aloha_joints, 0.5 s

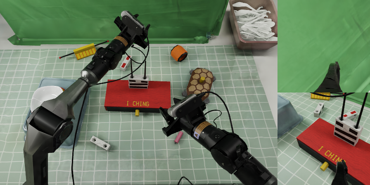R joints 36 56 -42 2 21 -2, 255 -110 260, 69 51 -51, 60 -80 0, 51. L joints -29 123 -110 2 -2 21, 584 -20 283, 86 -49 -14, -50 -76 -41, 50. Camera 6 -30 848, 45 2 -89, 2 -100 -2
[-0.498, 2.152, -1.918, 0.028, -0.032, 0.369, 0.50, 0.632, 0.970, -0.736, 0.034, 0.360, -0.040, 0.51]

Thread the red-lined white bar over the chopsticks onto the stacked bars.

[-0.451, 2.255, -2.025, -0.147, 0.168, 0.522, 0.51, 0.632, 0.970, -0.736, 0.034, 0.360, -0.040, 0.52]
